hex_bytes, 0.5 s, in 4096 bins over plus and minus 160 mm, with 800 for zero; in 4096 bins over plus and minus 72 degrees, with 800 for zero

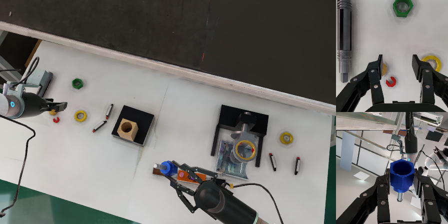R 10 728 106, -83 -2 56, -54 31 -78, 35. L -385 871 358, 11 91 40, 97 -1 -25, 48. Camera 931, 0 94 35, 100 0 0

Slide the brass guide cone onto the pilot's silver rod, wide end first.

800800800800800800FFF6EF6C669D81C86F7B17D7
